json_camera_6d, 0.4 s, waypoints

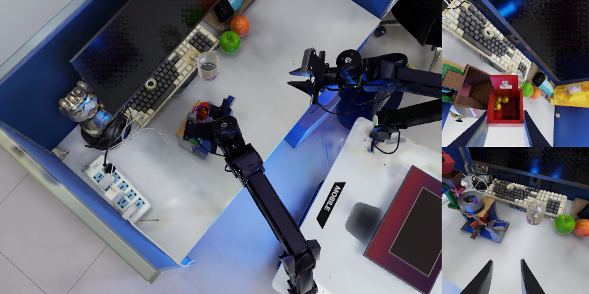R 211 -201 1144, -86 -7 50, 23 -93 27, 28. L -34 -97 1107, -39 -58 71, 23 -81 -54, 34. Camera 1332, 0 -27 -96
{"right": {"position": [0.211, -0.201, 1.144], "rotation": [-0.447, -0.350, -0.823, 0.232, -0.934, 0.271], "gripper": 0.028}, "left": {"position": [-0.034, -0.097, 1.107], "rotation": [-0.891, 0.042, -0.452, 0.233, -0.811, -0.536], "gripper": 0.034}}

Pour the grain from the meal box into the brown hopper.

{"right": {"position": [0.212, -0.202, 1.144], "rotation": [-0.448, -0.350, -0.823, 0.232, -0.934, 0.271], "gripper": 0.027}, "left": {"position": [-0.035, -0.106, 1.107], "rotation": [-0.882, 0.068, -0.466, 0.240, -0.787, -0.569], "gripper": 0.020}}
